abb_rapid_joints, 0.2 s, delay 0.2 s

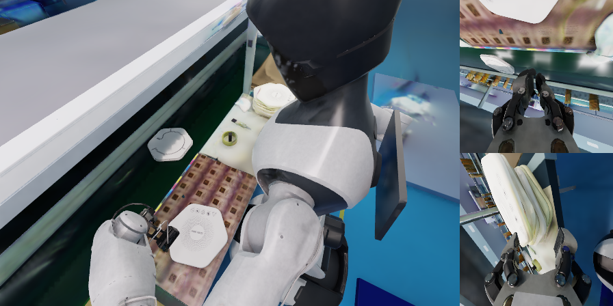R joints -153 -75 147 -109 49 16 20, 104 -624 69, 69 -33 -64, -58 27 -77, 75. L joints -39 -11 51 -112 160 -11 38, 409 318 152, 34 -30 -89, 17 95 -26, 0. Camera 48 363 845, 26 -52 -81, -89 -45 0
T_ROB_R: MoveAbsJ [-153.0,-75.3,146.8,-108.9,48.5,16.4,20.4], vmax, fine, tool0;
T_ROB_R: g_MoveTo 75.0;
T_ROB_L: MoveAbsJ [-39.3,-11.4,51.5,-111.5,159.7,-10.8,38.3], vmax, fine, tool0;
T_ROB_L: g_MoveTo 0.0;

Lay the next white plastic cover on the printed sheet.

T_ROB_R: MoveAbsJ [-145.0,-80.5,142.8,-100.1,45.4,-5.1,26.5], vmax, fine, tool0;
T_ROB_R: g_MoveTo 51.6;
